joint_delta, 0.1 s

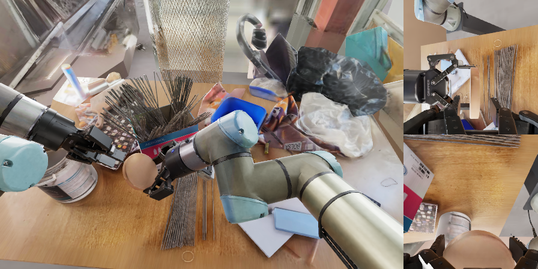R joints 107 -101 125 -131 -48 -66, 320 121 269, 0 70 -71, -100 0 0, 87. L joints 80 -116 121 -106 -135 -13, 320 194 349, 0 -71 -71, 0 71 -71, 43. Camera 54 -40 789, 63 5 -77, 7 -100 0

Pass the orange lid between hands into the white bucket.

R500500500500500500487 L476500524453505468501
